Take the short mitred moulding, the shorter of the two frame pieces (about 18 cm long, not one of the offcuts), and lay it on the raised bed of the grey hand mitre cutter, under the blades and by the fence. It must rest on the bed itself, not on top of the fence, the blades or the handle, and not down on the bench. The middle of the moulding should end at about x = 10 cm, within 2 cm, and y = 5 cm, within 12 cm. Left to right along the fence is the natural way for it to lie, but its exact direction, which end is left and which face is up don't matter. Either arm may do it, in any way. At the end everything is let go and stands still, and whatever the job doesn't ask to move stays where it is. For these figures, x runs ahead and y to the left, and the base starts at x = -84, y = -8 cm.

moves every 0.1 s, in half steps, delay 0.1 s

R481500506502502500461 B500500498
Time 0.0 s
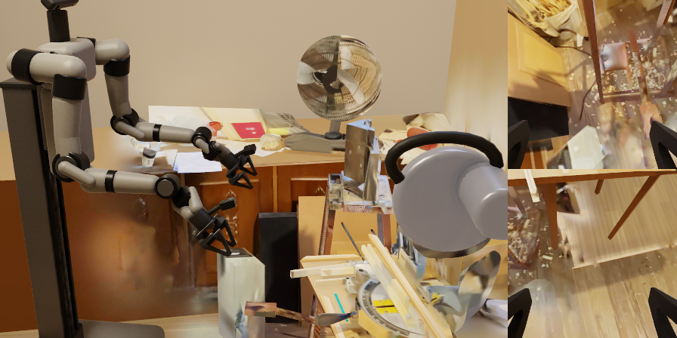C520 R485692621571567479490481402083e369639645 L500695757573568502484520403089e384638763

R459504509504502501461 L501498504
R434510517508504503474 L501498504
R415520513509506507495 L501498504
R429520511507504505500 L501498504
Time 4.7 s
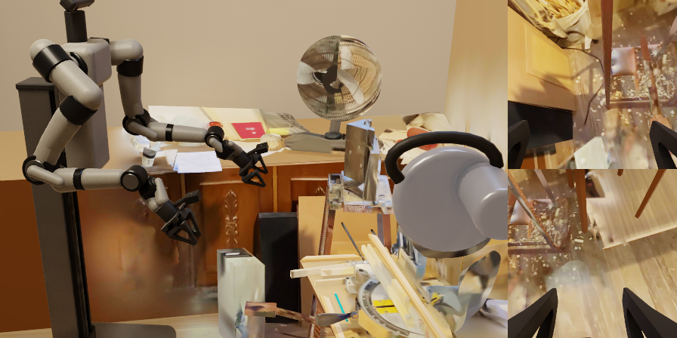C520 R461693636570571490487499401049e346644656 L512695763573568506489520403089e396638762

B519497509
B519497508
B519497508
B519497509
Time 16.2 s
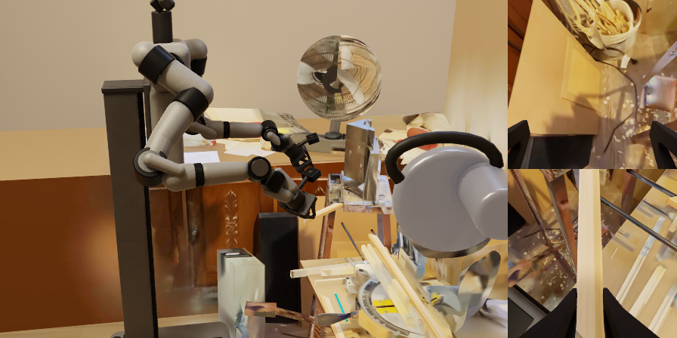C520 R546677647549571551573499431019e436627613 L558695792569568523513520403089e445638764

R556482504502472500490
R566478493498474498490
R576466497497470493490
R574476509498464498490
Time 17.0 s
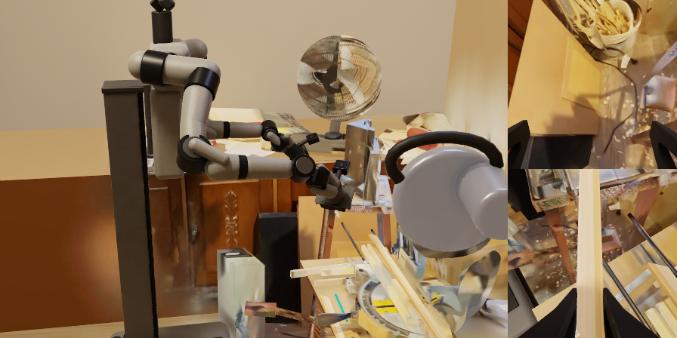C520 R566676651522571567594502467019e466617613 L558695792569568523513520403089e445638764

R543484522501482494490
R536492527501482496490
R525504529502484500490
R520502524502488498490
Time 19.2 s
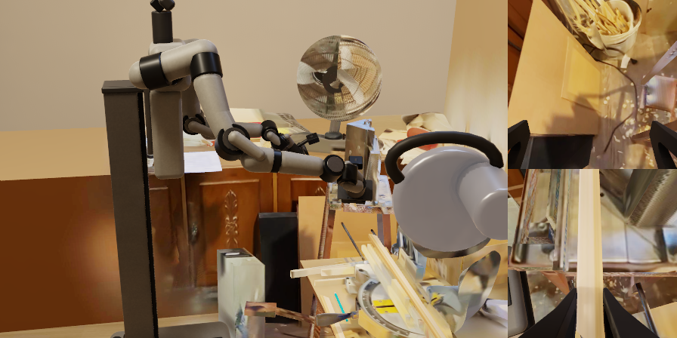C520 R578679677509570571599500488019e486617632 L558695792569568523513520403089e445638764

R510502550
R508500534
R510500524
R509504518
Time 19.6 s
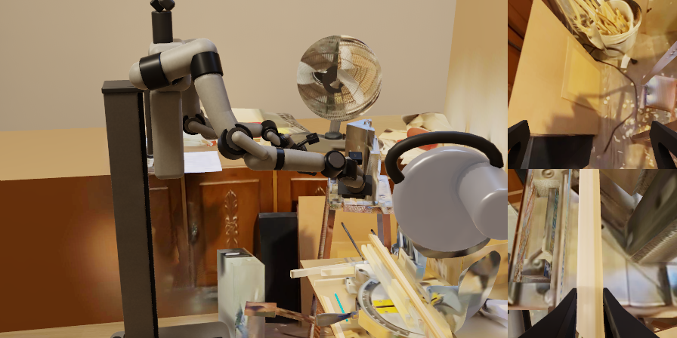C520 R579679684509570571599499488019e488618635 L558695792569568523513520403089e445638764

R506506521
R505504519
R506504513
R507502505
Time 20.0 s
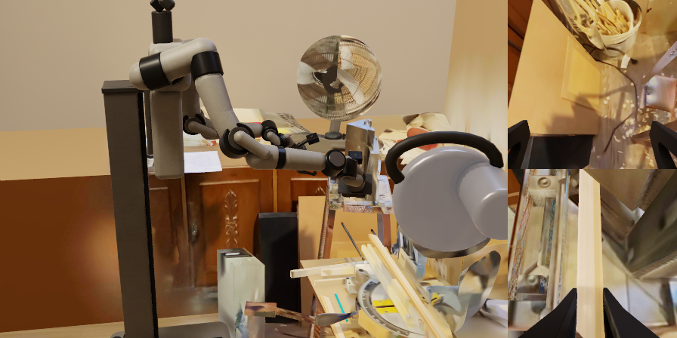C520 R579679688509570571599499488019e488618637 L558695792569568523513520403089e445638764

R505504507
R505508507
R504510511
R505506509
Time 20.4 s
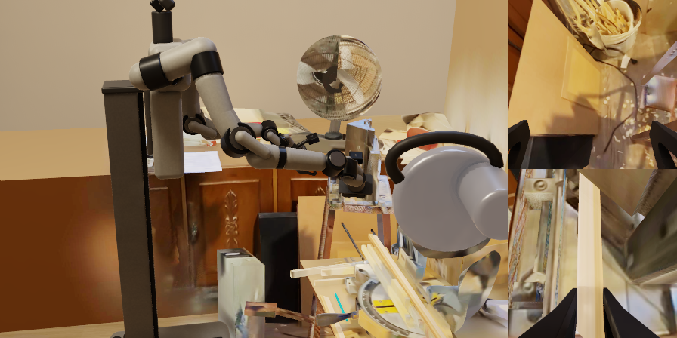C520 R580681690509570571599500487019e489618639 L558695792569568523513520403089e445638764

R503500505
R504498499
R504498499
R505500497
R505498497
hold
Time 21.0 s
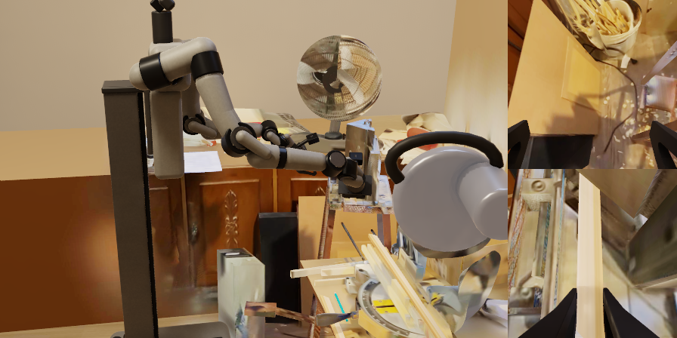C520 R580681690509570571599500487019e489618639 L558695792569568523513520403089e445638764

hold
hold
R500500498500500500515
R500500498500500500515
R500500500500500502513
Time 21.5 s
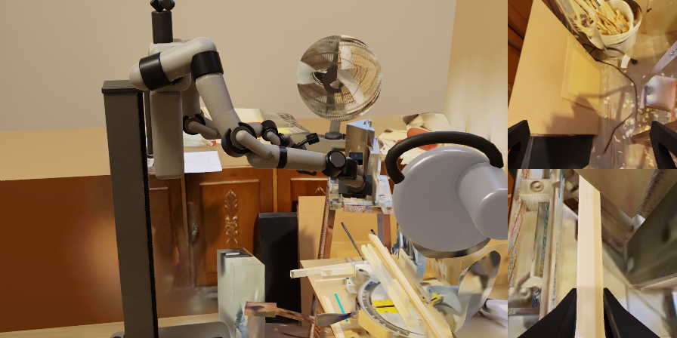C520 R580681690510570571599500487032e490618639 L558695792569568523513520403089e445638764

hold
hold
hold
hold
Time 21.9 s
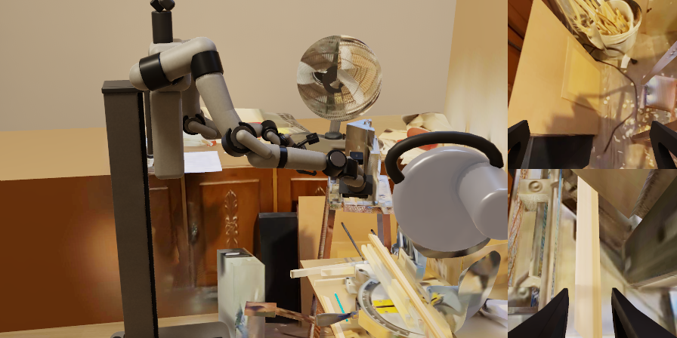C520 R580681690510570570599500487032e490617639 L558695792569568523513520403089e445638764

R498492498
R499482496
R497466483
R491462470
R485458449500502502540
R479460435499502504540
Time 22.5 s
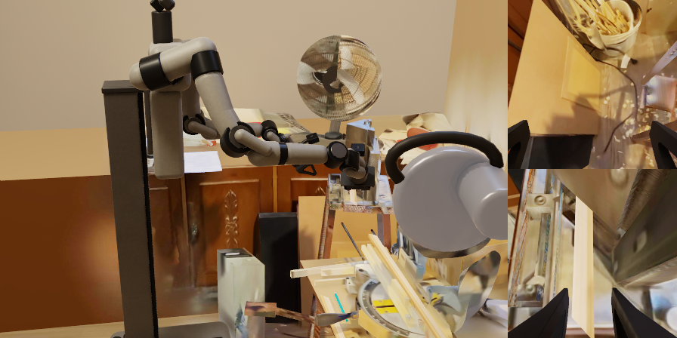C520 R581671687511570571599498487046e488616633 L558695792569568523513520403089e445638764

R481464424499502504540
R482468426500500502524
R484482451500500502512
R486496473
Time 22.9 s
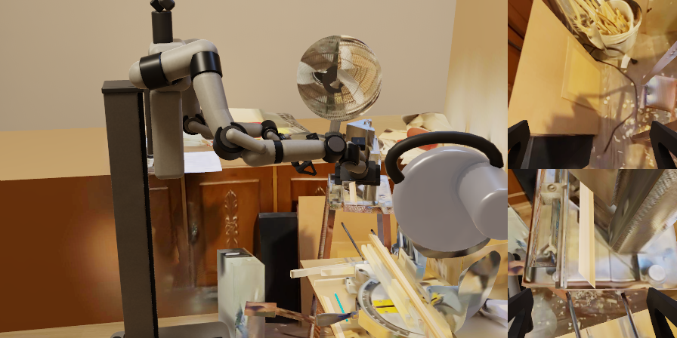C520 R579664673511571570599498486089e484614625 L558695792569568523513520403089e445638764

R488500486
R490496488
R493494481
R492494486
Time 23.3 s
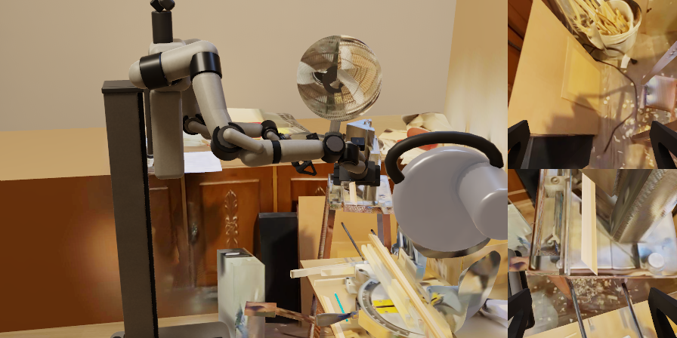C520 R578663671511570570599498486089e483614623 L558695792569568523513520403089e445638764

R493500493
R492502497
R492504497
R492504497
R494502497
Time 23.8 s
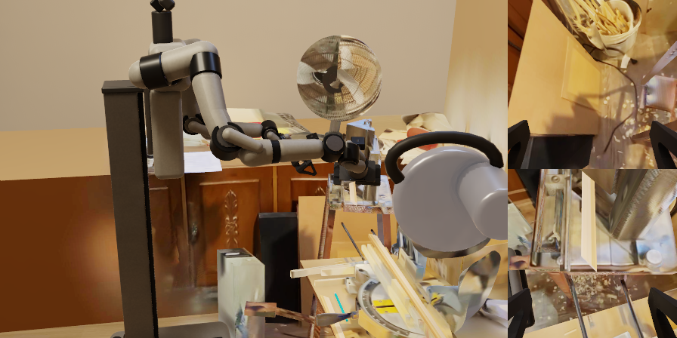C520 R577663671511570570599499486089e482614623 L558695792569568523513520403089e445638764

hold
hold
hold
hold
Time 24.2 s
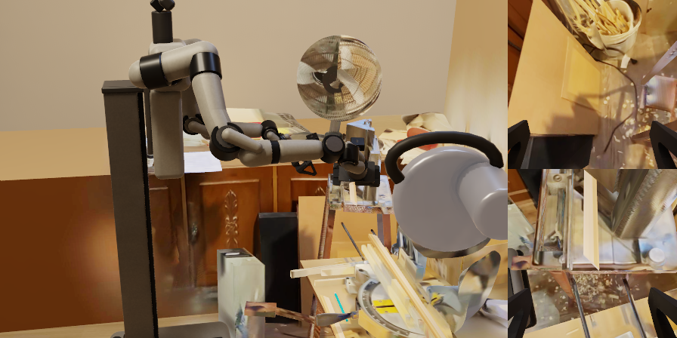C520 R577663670510570570599499486089e482614622 L558695792569568523513520403089e445638764

hold
hold
hold
hold
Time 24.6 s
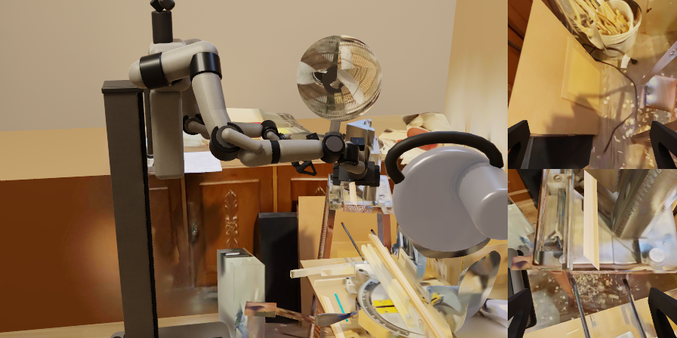C520 R577663670510570570599499487089e482614622 L558695792569568523513520403089e445638764

hold
hold
hold
hold
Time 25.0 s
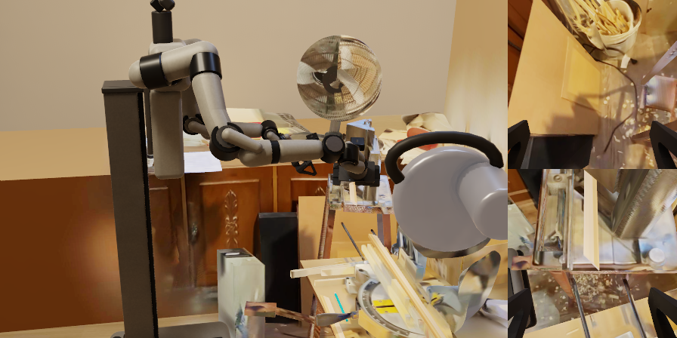C520 R577663670510570570599499487089e482614622 L558695792569568523513520403089e445638764

hold
hold
hold
hold
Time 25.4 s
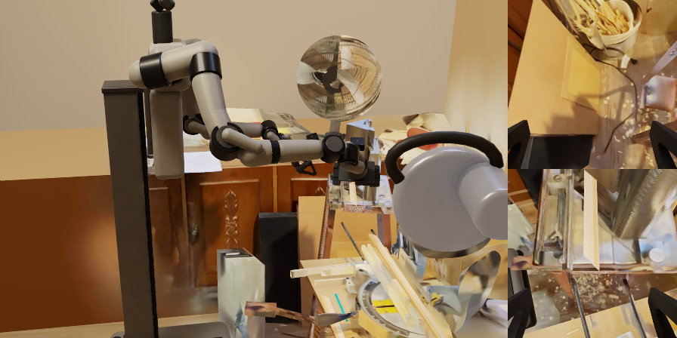C520 R577663670510570570599499487089e482614622 L558695792569568523513520403089e445638764

done
